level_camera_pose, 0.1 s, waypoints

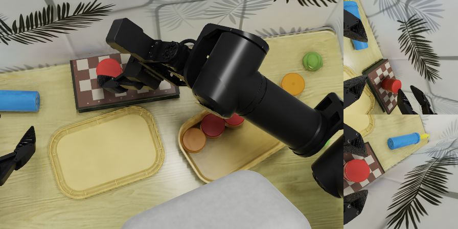R -135 965 309, -65 71 26, 37 0 93, 65. L -303 922 172, 27 58 76, 94 0 -33, 65. Camera 1119, 0 98 20, 100 0 0
R466741327435571526537500593065 L424731293527558576594500467065

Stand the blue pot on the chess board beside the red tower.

R466741327434569530542501591066 L424731293527559576594500466067
